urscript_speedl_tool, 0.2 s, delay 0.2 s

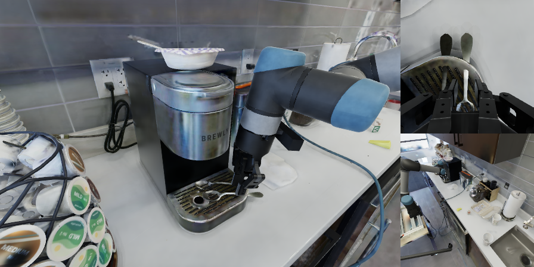R 95 333 350, -15 99 -2, 14 0 -99, 25. Camera 411, 0 48 87, 100 0 0

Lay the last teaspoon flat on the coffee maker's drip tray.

speedl(in_tool([0.103, -0.001, -0.131, 0.00, 0.00, 0.00]), a=5)
rq_move(180)
